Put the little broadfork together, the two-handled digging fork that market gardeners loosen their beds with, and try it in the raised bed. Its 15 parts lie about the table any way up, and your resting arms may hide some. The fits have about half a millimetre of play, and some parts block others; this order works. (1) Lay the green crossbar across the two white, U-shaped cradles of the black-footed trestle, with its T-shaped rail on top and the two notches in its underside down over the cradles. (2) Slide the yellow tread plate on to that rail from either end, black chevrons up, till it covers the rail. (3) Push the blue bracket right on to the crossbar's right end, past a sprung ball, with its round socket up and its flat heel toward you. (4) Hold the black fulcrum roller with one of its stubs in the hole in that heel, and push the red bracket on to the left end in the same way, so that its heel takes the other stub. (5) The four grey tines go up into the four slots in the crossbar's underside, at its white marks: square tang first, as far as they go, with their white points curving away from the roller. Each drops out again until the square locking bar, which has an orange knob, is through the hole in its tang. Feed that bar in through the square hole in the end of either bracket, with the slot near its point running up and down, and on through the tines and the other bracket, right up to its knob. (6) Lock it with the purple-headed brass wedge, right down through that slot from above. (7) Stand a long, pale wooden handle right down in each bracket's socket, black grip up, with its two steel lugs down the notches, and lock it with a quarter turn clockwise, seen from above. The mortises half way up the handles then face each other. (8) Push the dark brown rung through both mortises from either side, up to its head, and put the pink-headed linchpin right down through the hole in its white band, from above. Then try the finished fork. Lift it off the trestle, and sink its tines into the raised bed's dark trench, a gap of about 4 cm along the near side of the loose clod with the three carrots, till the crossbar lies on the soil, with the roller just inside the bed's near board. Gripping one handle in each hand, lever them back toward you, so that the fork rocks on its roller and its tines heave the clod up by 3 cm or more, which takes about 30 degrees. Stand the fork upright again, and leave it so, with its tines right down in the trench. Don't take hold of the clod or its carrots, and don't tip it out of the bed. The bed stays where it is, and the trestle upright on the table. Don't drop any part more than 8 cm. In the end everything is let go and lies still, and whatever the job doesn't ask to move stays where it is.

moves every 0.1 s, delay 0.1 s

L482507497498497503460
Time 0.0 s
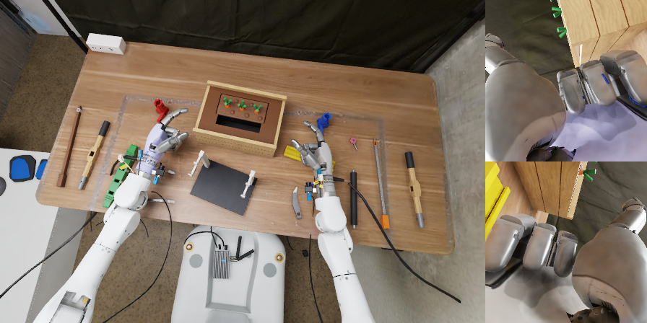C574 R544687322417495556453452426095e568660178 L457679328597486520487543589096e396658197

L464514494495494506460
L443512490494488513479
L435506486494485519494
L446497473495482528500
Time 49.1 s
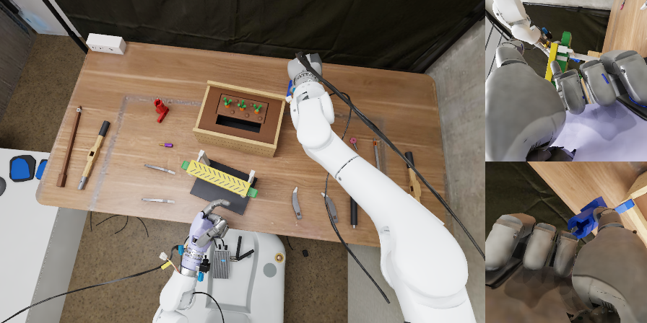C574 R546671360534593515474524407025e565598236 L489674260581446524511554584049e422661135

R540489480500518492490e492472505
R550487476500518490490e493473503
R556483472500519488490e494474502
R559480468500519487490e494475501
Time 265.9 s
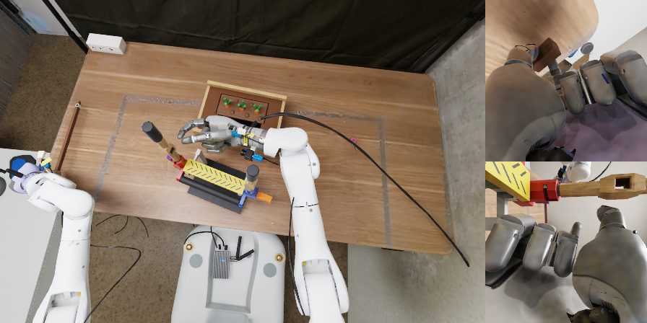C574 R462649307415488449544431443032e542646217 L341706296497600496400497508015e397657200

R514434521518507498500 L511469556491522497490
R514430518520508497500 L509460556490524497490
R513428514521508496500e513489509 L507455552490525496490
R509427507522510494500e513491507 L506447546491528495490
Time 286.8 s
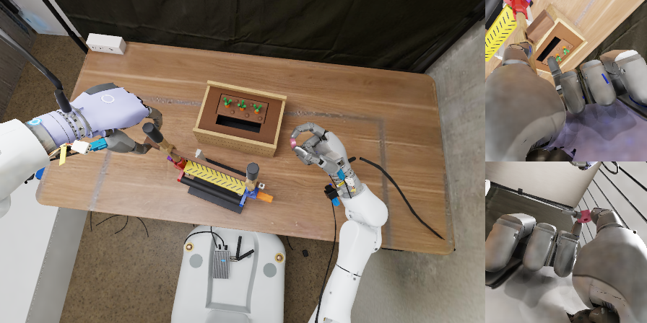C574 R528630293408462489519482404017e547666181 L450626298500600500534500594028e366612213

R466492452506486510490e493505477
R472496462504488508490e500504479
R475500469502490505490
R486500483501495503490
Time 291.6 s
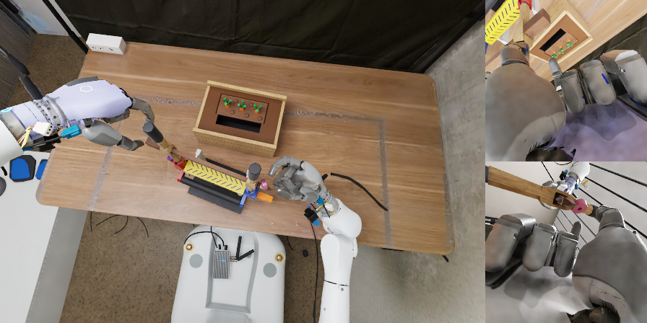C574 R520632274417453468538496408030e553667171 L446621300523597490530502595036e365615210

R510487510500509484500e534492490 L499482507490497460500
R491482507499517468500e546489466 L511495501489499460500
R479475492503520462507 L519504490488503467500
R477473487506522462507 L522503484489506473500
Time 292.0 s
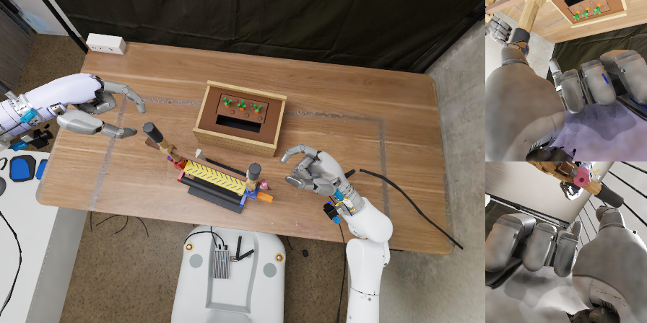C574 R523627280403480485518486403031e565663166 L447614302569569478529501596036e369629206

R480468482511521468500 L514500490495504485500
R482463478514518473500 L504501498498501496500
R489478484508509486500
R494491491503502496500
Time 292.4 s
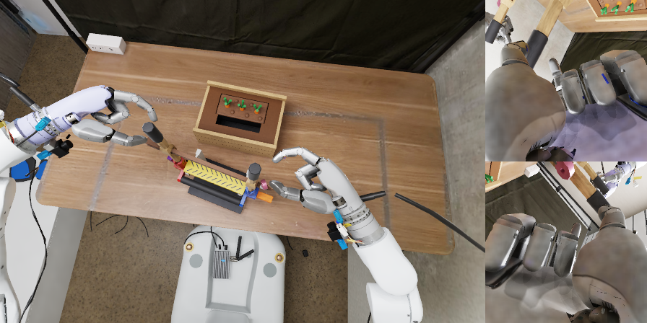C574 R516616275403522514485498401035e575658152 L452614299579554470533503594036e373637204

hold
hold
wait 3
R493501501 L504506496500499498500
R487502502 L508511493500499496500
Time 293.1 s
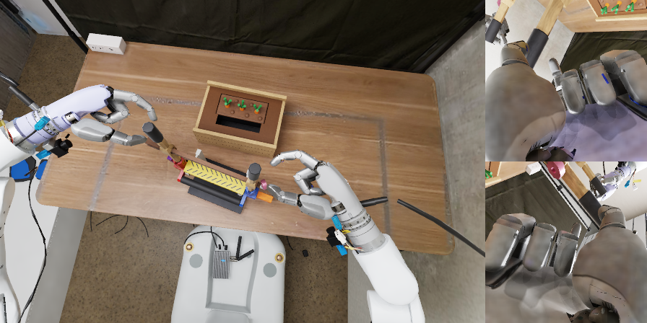C574 R515615274404524516484499401035e575657151 L452614298579553471533503594036e373637204

R485501501499500500500 L510513491500500496500
R491500500 L506508495
R492499500 L502502498
R492500502
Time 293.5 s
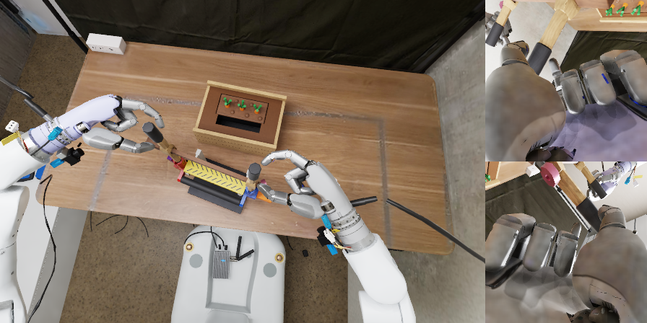C574 R511616274404524516483498401035e575658152 L455618296581550471533502594037e375640200

R491500501
R492500501500500499500
R492501501
R494500500
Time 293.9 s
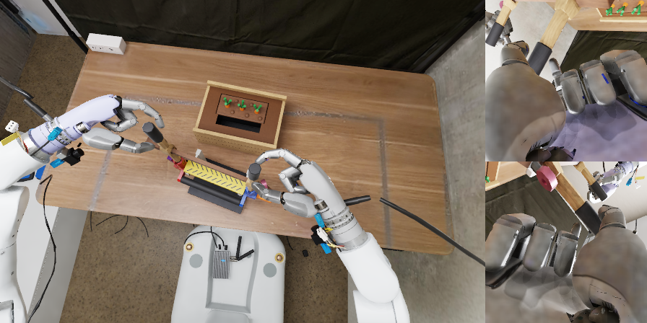C574 R508617275404524516483498401035e575658153 L455617296581550471533501594037e375640200

R495500500500499500492 L501501499500500500492
R495500501500500500492 L503502499500500500492
R497500501500500500468 L503502499500500500468
R498500500500499500471 L501501499500500500471
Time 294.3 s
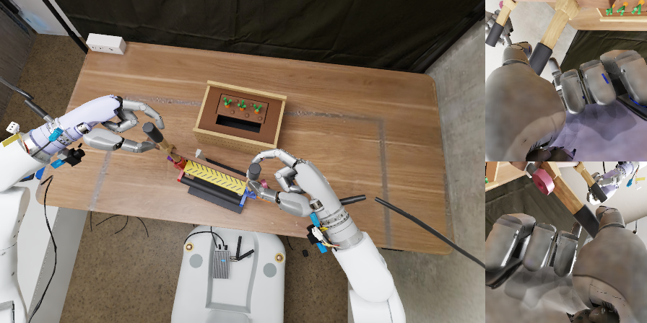C574 R506617275404525516483498401025e574658153 L456618296581550471533501594025e375641200

R500499500500500500482 L500501500500500500484
R500499501500500500482 L500501500500500500484
R500499500500500500482 L501501500499500500484
hold
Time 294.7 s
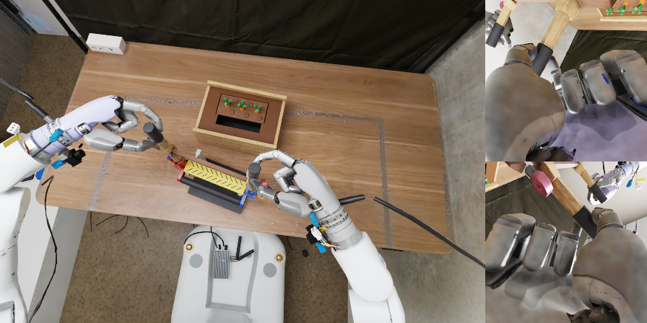C574 R505617275404525516483498401020e574658154 L456618296582550471533501594019e375641200

hold
hold
hold
R500487501 L500490500
R500475502501499499490 L500478500
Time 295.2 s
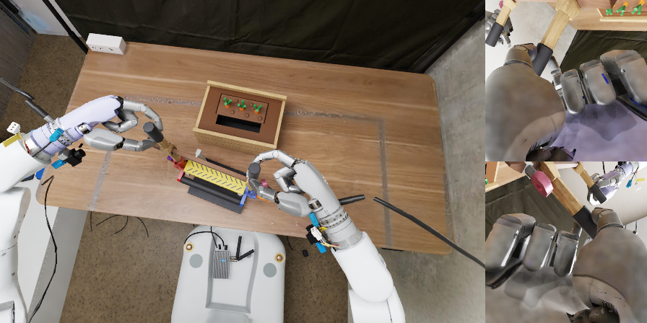C574 R505617275404525516483497401020e575658155 L456617296582550471532502595019e375640201

R500459503 L501461502
R502449505 L502449504
R505448516 L505448516503500499490
R509451526 L509452526503500499490
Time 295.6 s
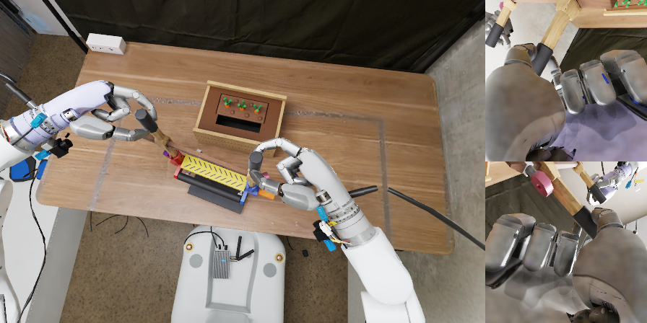C574 R506604278404526514484496401020e578656165 L456605298581550470532503595019e374635206

R511464532502500500490 L510464530502499499490
R511474533501499501490 L509473529501498500490
R510481532 L508481528
R510485532500498500490 L509484528500498500490
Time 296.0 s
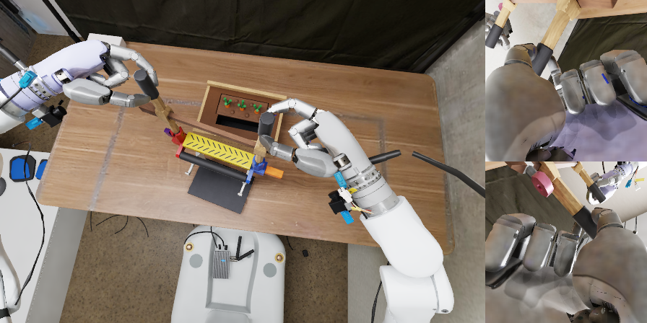C574 R510592290404525514485496401020e581651182 L460594309582550472531503595019e378628219

R511488534500497500490 L509487529500497500490
R512490535500497501490 L509489529500497500490
R512493536499497501490 L509492530499497500490
R511496536 L509494531499497500490
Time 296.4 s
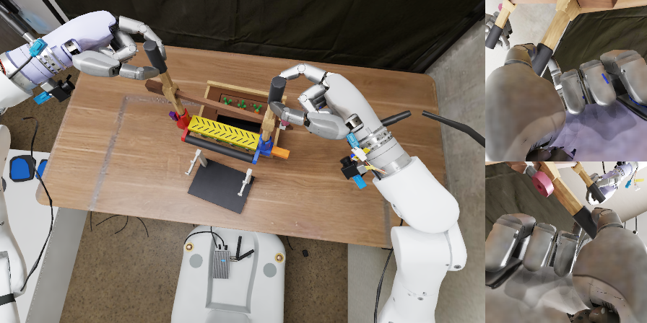C574 R514590303404525509489494401020e581645194 L464592321582551474527505596019e383624227

R511496536500498501490 L509495530500497500490
R511500535499497501490 L509498529500497500490
R511503535499497501490 L509502528499497499490
R511505535499497501490 L508504528499497499490
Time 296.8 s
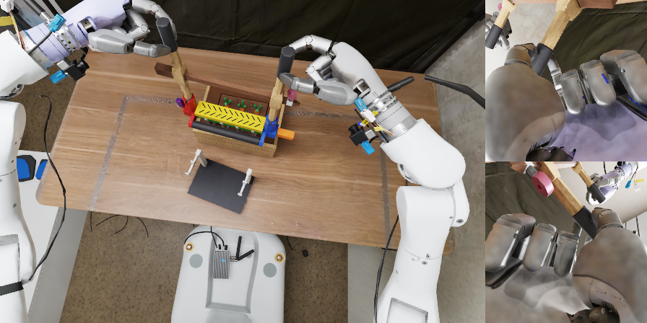C574 R519591317403524505493492401020e580640204 L468593333583551476523508597019e389620234

R509508531499497501490 L507507524500497500490
R507509526499498501490 L506508519500497500490
R505509520500498501490 L505508515
R504507516500498501490 L504505512500498500490
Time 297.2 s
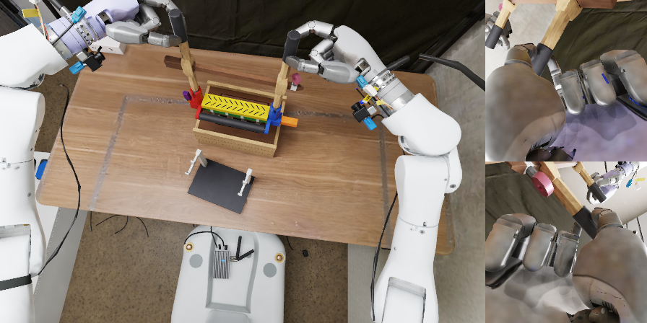C574 R522597328403524501497490401020e578635211 L470598341584551478519510598019e394619238

R502502510 L502500507
R501501505 L501500504
R500502502 L500503504
R500505502 L501504503
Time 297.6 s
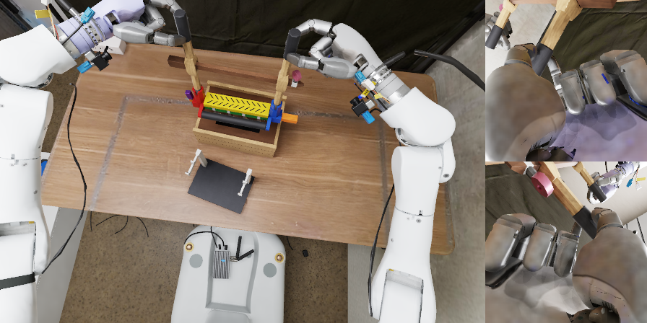C574 R524600332403523499498489401020e576634214 L471601344584551479518511598019e395619238

R500505502 L500504503
R500504502 L500503502
R500504502 L500503502
R500504502 L501503502
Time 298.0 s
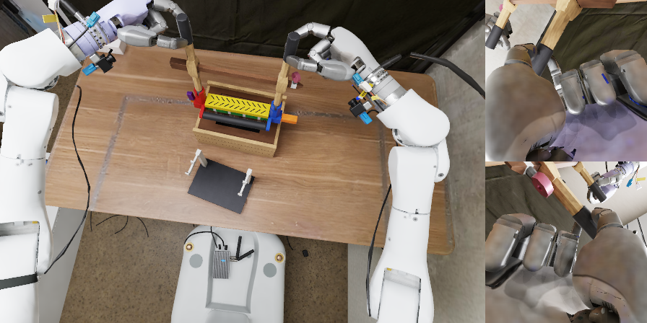C574 R524603333403523499498489401020e575634214 L471604345584551479518511598019e396620238

R500502502 L501502502
L500499501
R499497500 L500496501
R499496499 L500495501
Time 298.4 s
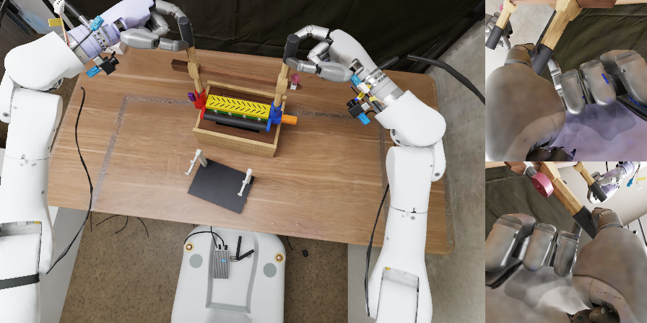C574 R524605333403523499498489401020e575634214 L472606345584551479518511598019e396620238

R499496499 L500495501
R499495500 L500494500
R500495500 L500494500
R500495500 L500494500
R499495500 L500494500
R499495499 L500494500
R499495499 L500494500
R500495500 L499494500
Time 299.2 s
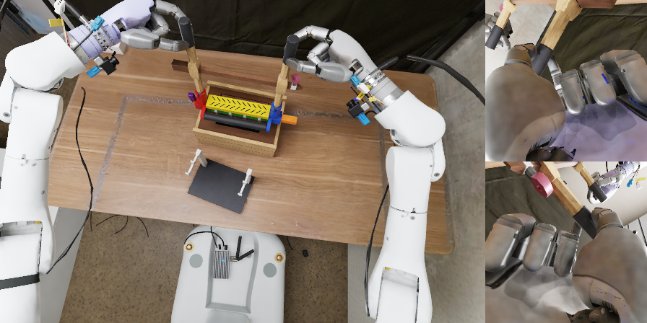C574 R524605333403523499498489401020e575634214 L472606346584551479518511598019e396620238

R500495500 L499496500
R500495500 L500497500
R500495500 L500497500
R499495500 L500497501
R499495500 L499497501
R499495499 L499498501
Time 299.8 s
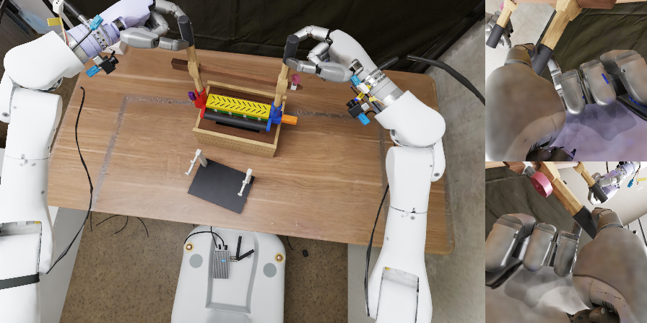C574 R524605333403523499498489401020e575634214 L472606345584551480518510598019e396620238

R500495499
R500495500
R500495500
R500495500
R500495500
R499504500 L500506500
R499512501500499501490 L499515501499500500490
R499519502 L499522502
R499522502 L500524502
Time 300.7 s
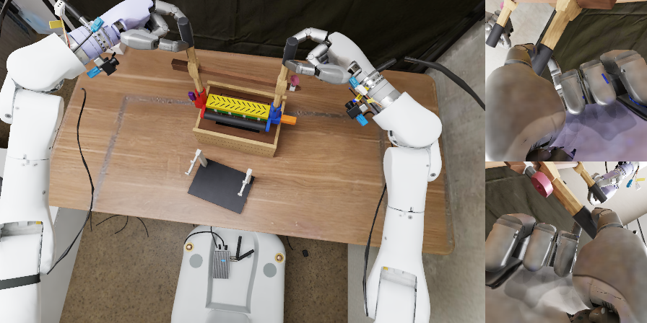C574 R524608334403523499499489401020e574635214 L471608346584550480518510598019e397621238

R499521502 L501523502
R499521502 L501524502
R499520501 L501523502
R499520501 L501523502
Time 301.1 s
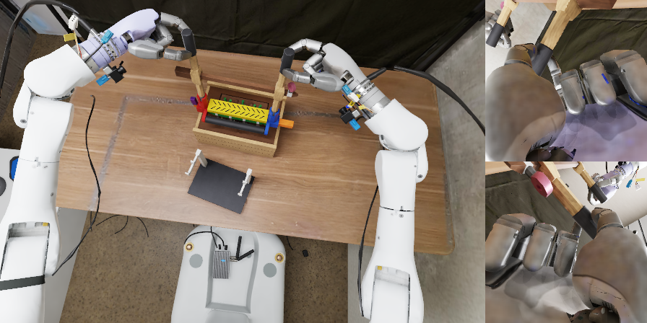C574 R524616334403523499499489401020e573637214 L471616347584550480518510598019e398623237

R500519502 L501522501
R500518502 L501521501
R499515501 L501518500
R499513499 L501517500
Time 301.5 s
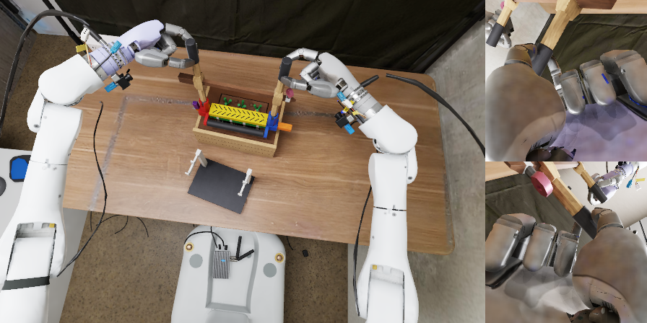C574 R524623335403523498499489401020e571638214 L471624347584550480518510598019e399625237

R499512498 L500515498
R498511497501500500490 L500514497501500501490
R497508495503500500490 L499511494502500500490
R498506494503500500490 L499508493503500500490
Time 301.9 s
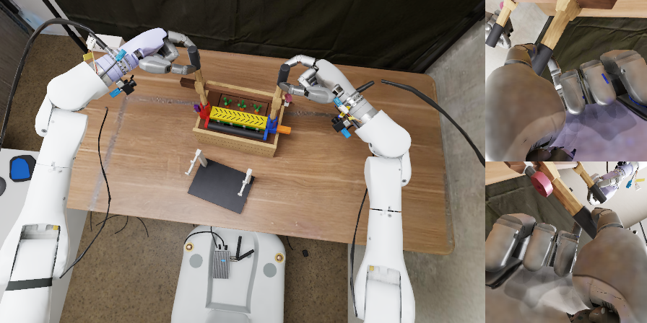C574 R524628334403523499499490400020e570639213 L471628347584551480518509598019e399627236

R499503496 L499505495
R499501495503500500490 L499504495502500500490
R499500494504500499490 L499503494503500499490
R499501496 L499504495
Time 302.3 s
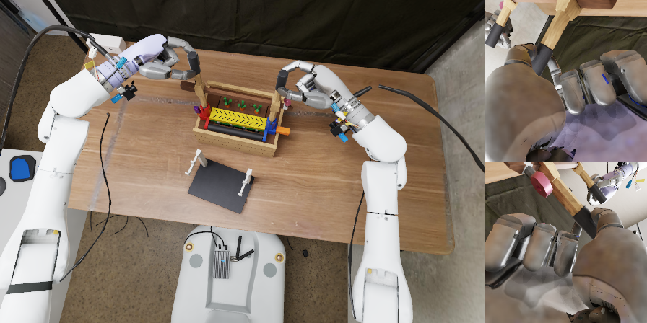C574 R523630332403524499499493400020e570641212 L471630345584551482518506598019e398630234

R499501496502501500490 L499505495502500500490
R499501495503501500490 L499503494
R499501495 L499503495502500500490
R500500498 L499503498
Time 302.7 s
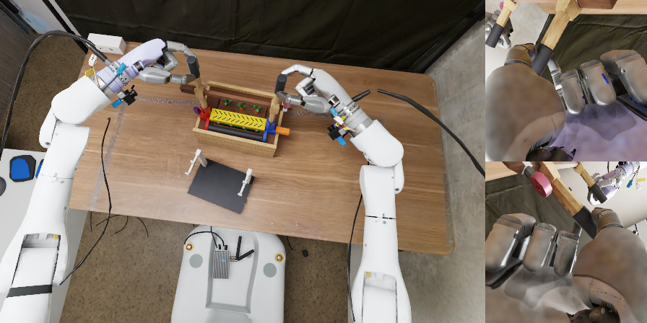C574 R523631330403524501498496400020e570642210 L470631343584551483518503598019e396632232

L500503499
L500503500
L500503500
L500503500
L500503500
L500503500
L500502499
L500502499
L500502500
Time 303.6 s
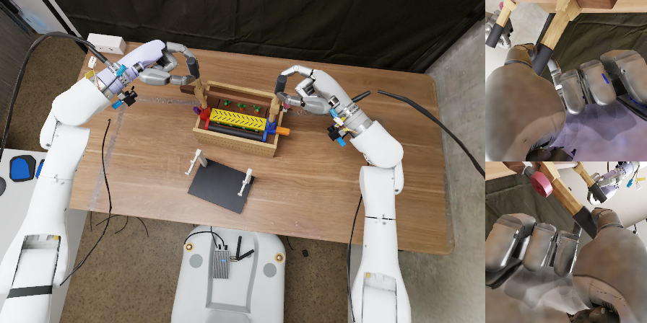C574 R522631330403524501498497400020e570643209 L470631343585551484518502598019e396633231

L500502500
L500502500
hold
R498499491505500499490 L498501491503500499490
R496498482509500498490 L496499481508500498490
R495498477510500498490 L494500476510501498490
R495498477510500498490 L494500476510501498490
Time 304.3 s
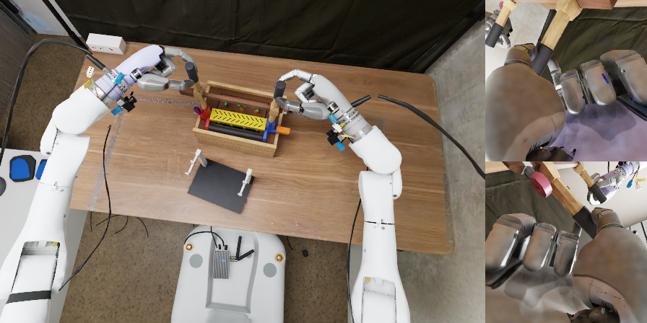C574 R521630326404526503498505400020e571645206 L470631338585550488518495598019e394636227

R495499477510499498490 L494501477510500497490
R495500477510499498490 L494501476510500497490
R495501477511500498490 L494502476510500498490
R495501477511500498490 L494503476510500498490
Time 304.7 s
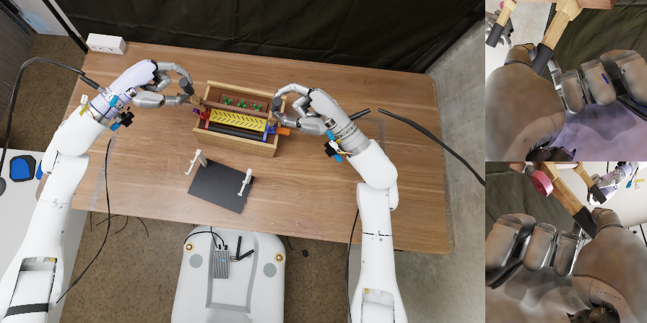C574 R519630316405529506499519402020e571649200 L467631329587549494517480596019e390641219

R495502477510500498490 L494504477510500498490
R495503477510500498490 L494505477510500498490
R495505477510500498490 L494506477510500498490
R495506478510500499490 L494507477510500498490
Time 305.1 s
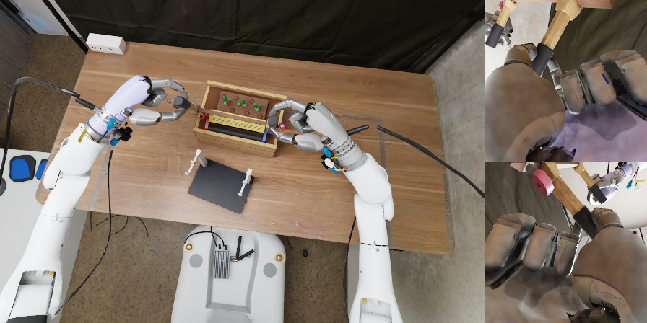C574 R517631307406531511500534406019e571653194 L465632321589546502516465592019e387645212

R497503487506500500490 L496505486506500498490
R497504489505500500490 L497505488505500498490
R496504487506500499490 L498505486506500499490
R497504487506500499490 L497506486506500499490
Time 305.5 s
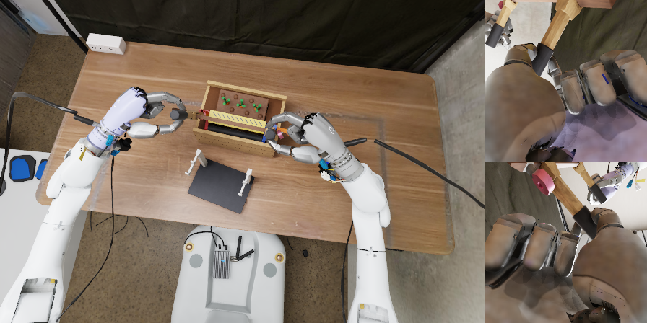C574 R516633301406532514501544410019e570655191 L464634315590543507515455588019e387648207

R498503492503500500490 L498504491503501499490
R499503494502500500490 L498504493502501499490
R498503493503500499490 L499504492503500499490
R498503493503499499490 L499504492503500499490
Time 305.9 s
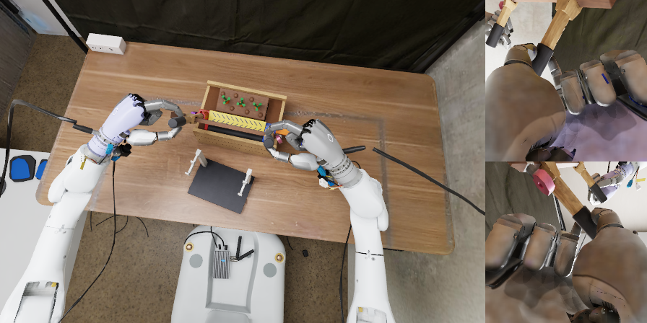C574 R515634298407532516501548413019e570656189 L463635311591542509515450585019e387649205

R498503493503499500490 L499504492503500499490
R498503493503500500490 L499504492503500499490
R498503493503500500490 L499504492503500499490
R498502496 L499503495
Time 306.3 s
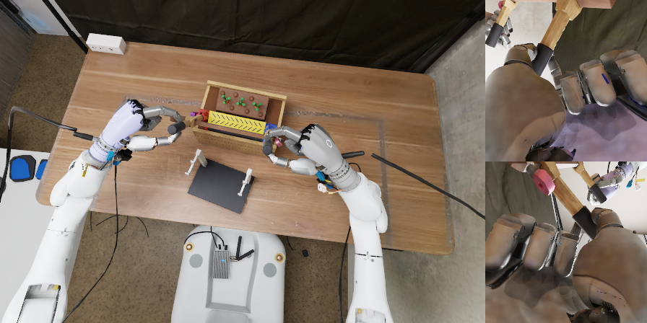C574 R515635295407533517503552415019e569656189 L462636309591540511514446583019e388650204

L500502497
hold
hold
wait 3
R501496508496500501490 L503497507496501502490
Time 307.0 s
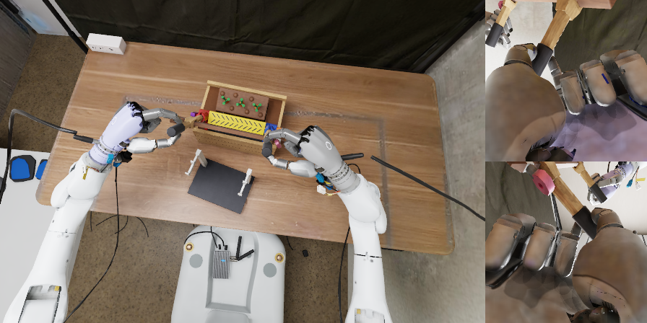C574 R514636295407533518503553415019e569656188 L462636308591539512513445582019e388650204

R503493517492500502490 L504493516491501502490
R504492520490500501490 L506492521490500503490
R504492521490500501490 L506493521490500503490
R504493521490500502490 L506493521490500503490
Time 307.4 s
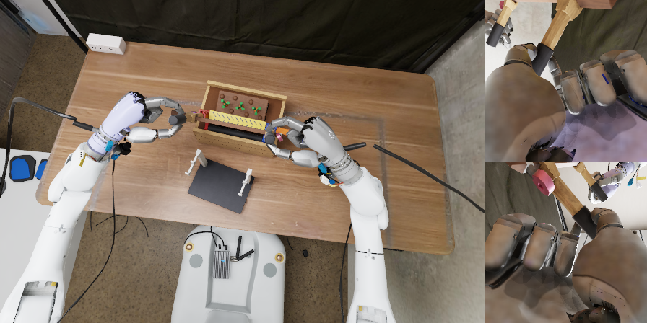C574 R516633301406531515500543410019e570655191 L463634314590543507515455588019e387648207

R504494521490500502490 L506494522490500503490
R504495522490499502490 L506495522490500503490
R504495522490499501490 L506496522489500503490
R505496523490500501490 L505497523489500502490
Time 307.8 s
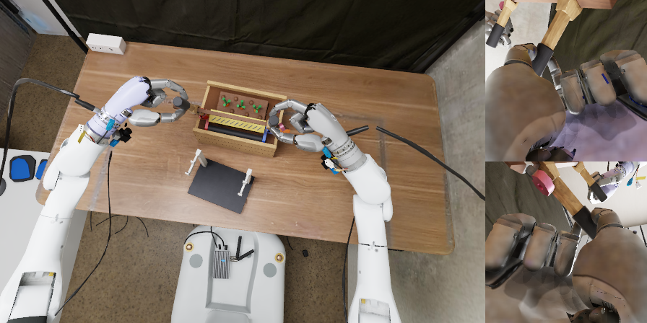C574 R518631310405529510499530405019e571652195 L466632322588547500516469594019e388645212

R505497522490500502490 L505497523490500502490
R506497523490500502490 L506498523490500503490
R505498523490500502490 L506499524489500503490
R503498514494500501490 L503500515493500501490
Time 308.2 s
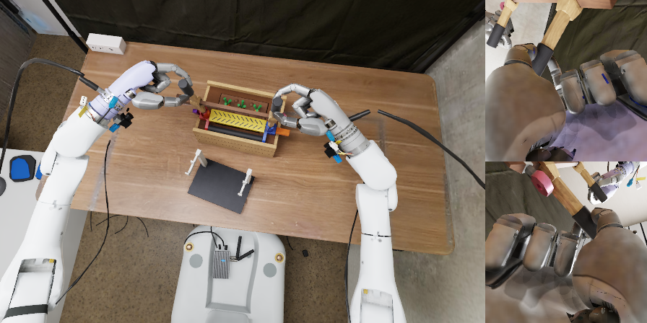C574 R520630319404528506499515401019e571649201 L468631331587549493517484597019e390640220

R503499512495500501490 L503500513495500501490
R504500514494500501490 L503501515493500501490
R503499515493500501490 L503501516493500502490
R502499509496500501490 L502501510496500501490
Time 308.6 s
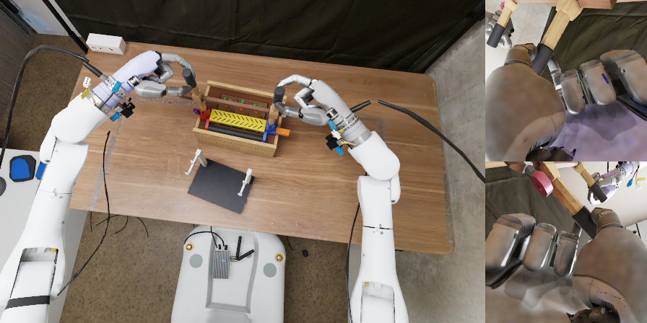C574 R521630324404526503498507400019e571646205 L469631337586550488518492598019e393637225

R502499506497500501490 L501501508497500501490
R502500507497500501490 L501501508496499501490
R502500508497499500490 L501501509496499501490
R502500508497499500490 L501501508496500501490
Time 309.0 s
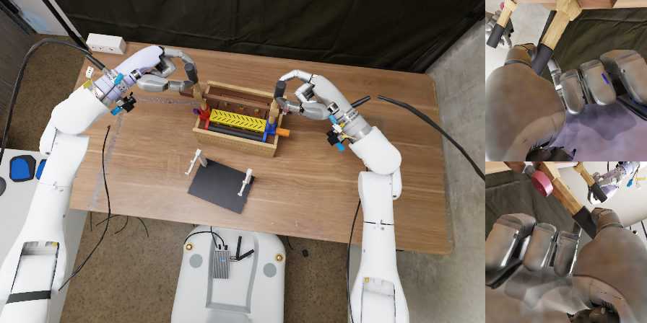C574 R522631327403525502498502400019e570645207 L470631340585551486518497598019e394635228

R502500508496500501490 L501502509496500501490
R502500508496501501490 L501502509496500501490
R501500504 L501501506
L500501503
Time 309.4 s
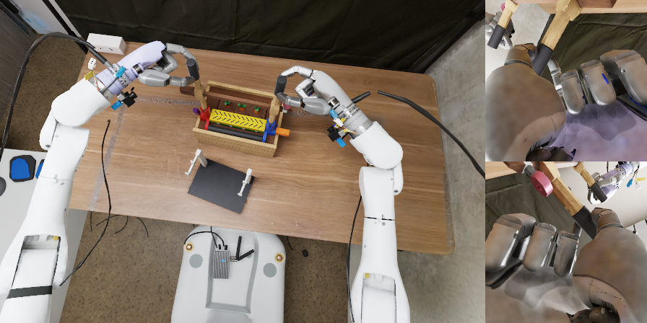C574 R522631330403524501498497400019e570643209 L470631342584551483519502598019e396632231

L499501502
L499501502
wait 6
R501500500500500500517 L500501500500499500517
R501500500500500500517 L500501500500499500517
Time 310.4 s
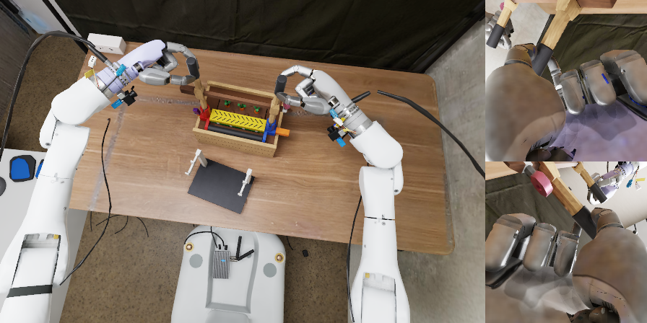C574 R522631330403524501498497400019e570643209 L470631343584551483518503598019e396632232

R501500500500500500513 L500501499500500500513
hold
hold
hold
